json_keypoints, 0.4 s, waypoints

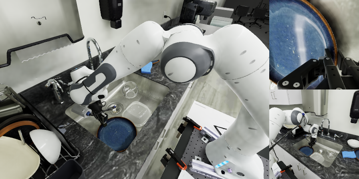R 580 186 -118, -37 2 -93, 93 -3 -37, 16. Camera 203 456 543, 42 -63 -66, -81 -59 5
{"arm": {"points": [625.2, 184.3, -7.2, 563.8, 186.9, -111.8, 596.8, 185.9, -125.1]}}

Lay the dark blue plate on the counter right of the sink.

{"arm": {"points": [622.9, 184.2, 14.5, 569.5, 185.7, -93.5, 588.5, 185.1, -100.9]}}
